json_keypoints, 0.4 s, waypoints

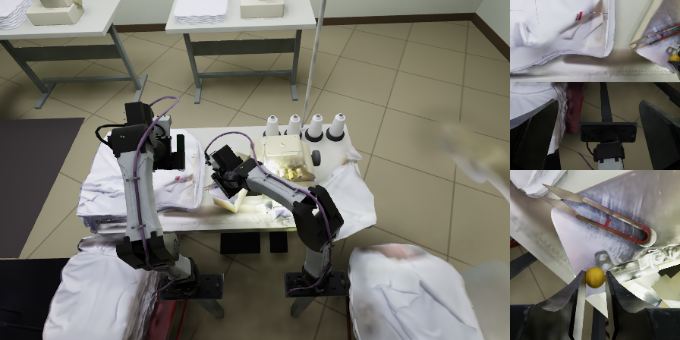R 297 84 126, 38 41 -83, 70 -71 -3, 21. L 282 251 305, 49 0 -87, 0 -100 0, 87. Camera -195 -23 970, 57 1 -82, -2 -100 -2
{"right": {"points": [251.9, 35.1, 225.4, 282.9, 98.4, 126.2, 311.5, 69.3, 125.0]}, "left": {"points": [223.1, 251.2, 409.5, 281.6, 197.6, 304.8, 281.5, 304.6, 304.6]}}

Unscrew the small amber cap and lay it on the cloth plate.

{"right": {"points": [251.2, 36.2, 230.5, 293.4, 96.3, 134.4, 313.5, 74.3, 134.1]}, "left": {"points": [222.9, 251.1, 409.5, 281.4, 197.5, 304.8, 281.4, 304.5, 304.6]}}
